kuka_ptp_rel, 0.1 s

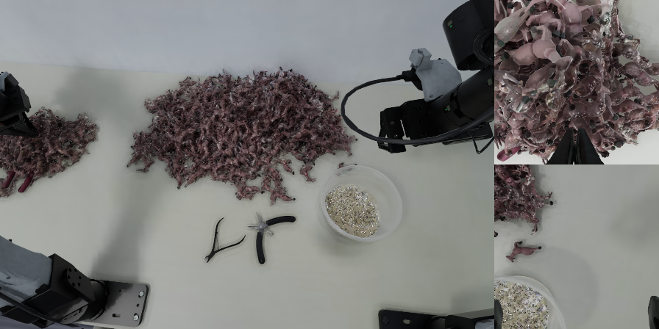R joints 13 89 75 -64 0 0, 308 -239 138, 20 4 -98, 23 -97 1, 98. L joints 34 114 90 -66 0 -1, 313 519 69, 0 1 -100, 57 -82 0, 4. Camera 60 -1 548, 40 8 -91, 9 -99 -5

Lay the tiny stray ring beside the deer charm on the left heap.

R: GRIP(97.9)
L: PTP_REL {A1 -0.03, A2 0.03, A3 0.10, A4 -0.04, A5 0.00, A6 -0.03}
L: GRIP(0.0)
